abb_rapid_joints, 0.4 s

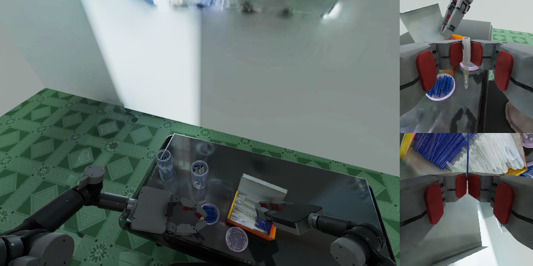R joints -111 82 -116 108 8 -49 1, 412 -262 74, 47 39 -79, -41 89 20, 11. L joints -113 -103 91 -38 -61 71 112, 321 -21 163, -4 -93 -37, -100 4 -1, 13. Torso joints 10. Base. Camera 81 1 925, 67 0 -74, 1 -100 1
T_ROB_R: MoveAbsJ [-111.4,82.0,-115.7,108.1,7.7,-48.6,0.5], vmax, fine, tool0;
T_ROB_R: g_MoveTo 11.3;
T_ROB_L: MoveAbsJ [-112.6,-103.4,91.1,-37.7,-61.1,71.4,112.1], vmax, fine, tool0;
T_ROB_L: g_MoveTo 13.3;
Set_torso [10.3];
Set_base [0.0,0.0,0.0];

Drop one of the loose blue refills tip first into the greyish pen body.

T_ROB_R: MoveAbsJ [-126.3,83.1,-113.1,112.3,4.2,-26.4,-7.5], vmax, fine, tool0;
T_ROB_R: g_MoveTo 11.0;
T_ROB_L: MoveAbsJ [-112.6,-103.4,90.9,-37.6,-61.0,71.4,112.1], vmax, fine, tool0;
T_ROB_L: g_MoveTo 12.9;
